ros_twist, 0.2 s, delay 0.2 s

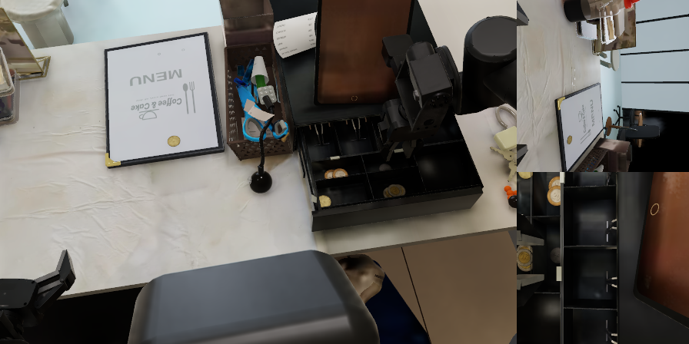R 443 -302 111, 1 0 -100, 1 -100 0, 31. L 338 317 146, 95 -15 -27, -15 -99 0, 107. Camera 7 -9 891, 48 -5 -88, -14 -99 -2

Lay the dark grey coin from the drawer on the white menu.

right_twist: {linear: {x: 0.003, y: 0.001, z: 0.006}, angular: {x: -0.01, y: -0.01, z: 0.00}}
right_gripper: {position: 0.031}
left_twist: {linear: {x: 0.000, y: 0.000, z: 0.000}, angular: {x: 0.00, y: 0.00, z: 0.00}}
left_gripper: {position: 0.107}
